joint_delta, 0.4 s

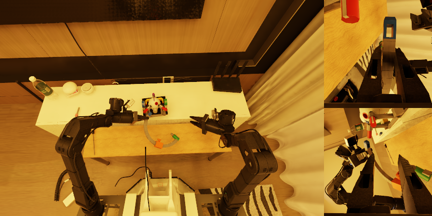R joints 3 81 -33 -41 50 72, 355 -179 192, 48 79 -37, -36 -21 -91, 28. L joints -22 97 -66 -5 -49 -28, 373 68 180, 10 -92 -37, -15 -38 91, 14. Camera 34 -14 982, 45 0 -89, -1 -100 0

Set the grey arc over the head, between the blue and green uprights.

R428447463640552355501 L535509479604467409486
